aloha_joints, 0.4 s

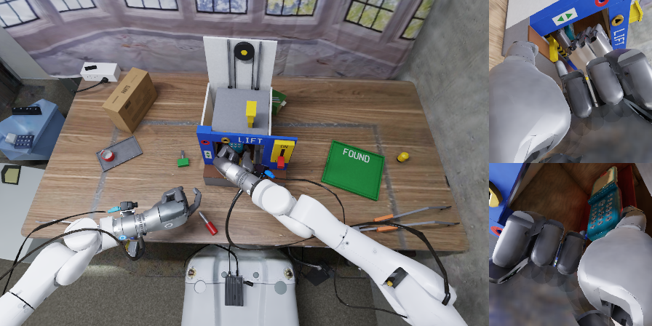R joints -32 -38 -55 -116 -153 32 7, 578 35 141, 99 -8 -14, -8 -100 3, 60, tips -61 -124 240, -58 -196 240, -21 -141 139, -5 -146 136, 10 -156 126. L joints 84 66 6 -113 129 9 41, 425 171 140, 94 -22 -27, -16 -96 24, 33, tips -47 141 228, -47 185 227, -19 147 133, 2 149 132, 19 156 121. Camera 150 12 880, 44 -1 -90, 1 -100 2
[1.460, 1.160, 0.109, -1.974, 2.255, 0.155, 0.718, 0.34, -0.047, 0.141, 0.228, -0.047, 0.185, 0.227, -0.019, 0.147, 0.133, 0.002, 0.149, 0.132, 0.019, 0.156, 0.121, -0.556, -0.660, -0.952, -2.025, -2.666, 0.552, 0.128, 0.64, -0.061, -0.124, 0.240, -0.058, -0.196, 0.240, -0.021, -0.141, 0.139, -0.005, -0.146, 0.136, 0.010, -0.156, 0.126]

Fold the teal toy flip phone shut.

[1.460, 1.160, 0.109, -1.974, 2.255, 0.155, 0.718, 0.00, -0.038, 0.159, 0.219, -0.041, 0.166, 0.219, -0.019, 0.147, 0.133, 0.002, 0.149, 0.132, 0.019, 0.156, 0.121, -0.555, -0.664, -0.952, -2.024, -2.664, 0.549, 0.126, 0.20, -0.058, -0.131, 0.240, -0.055, -0.191, 0.240, -0.021, -0.141, 0.139, -0.005, -0.146, 0.136, 0.010, -0.156, 0.126]
